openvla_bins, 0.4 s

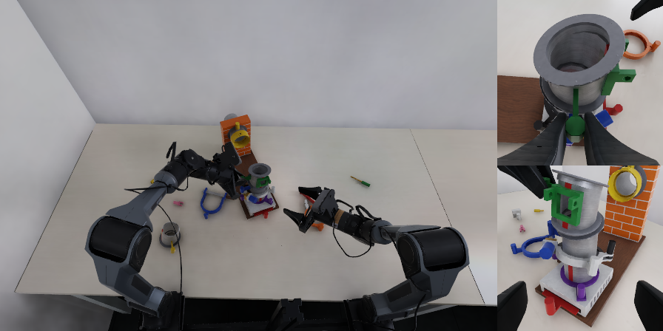R 145 110 875, -78 -31 54, 58 -66 47, 86. L -22 44 874, 64 22 74, 39 73 -56, 13. Camera 929, 0 -57 -82

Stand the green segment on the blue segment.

128 128 128 128 128 128 224 129 128 130 128 130 128 0
